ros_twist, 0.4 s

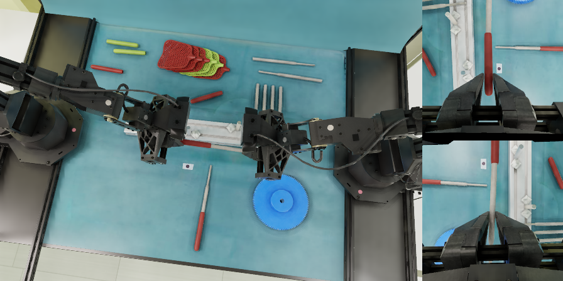R -34 -101 166, 1 54 -84, 100 2 3, 8. L -28 60 168, -1 -55 -83, -100 3 -1, 10. Camera -239 -27 897, 29 2 -96, 11 -99 1

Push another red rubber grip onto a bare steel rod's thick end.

right_twist: {linear: {x: 0.005, y: 0.008, z: 0.000}, angular: {x: -0.01, y: 0.05, z: -0.02}}
right_gripper: {position: 0.000}
left_twist: {linear: {x: 0.005, y: -0.001, z: 0.000}, angular: {x: 0.01, y: 0.00, z: -0.05}}
left_gripper: {position: 0.000}
